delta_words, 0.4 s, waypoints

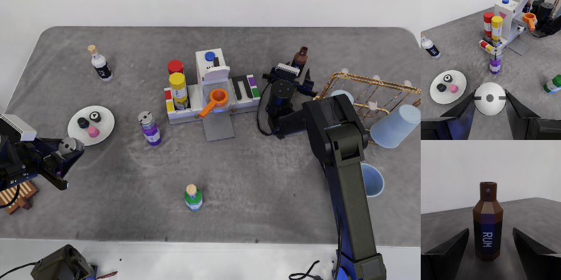R 271 679 605, 48 3 87, 87 -1 -48, 60. L -292 502 240, 46 62 64, 82 -1 -57, 39. Camera 726, -1 89 46, 100 1 0

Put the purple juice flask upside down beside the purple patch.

R left 94 up 33 near 84 tipnear 5 ccw 13 tipleft 2 open 1 L right 0 tipaway 0 close 39
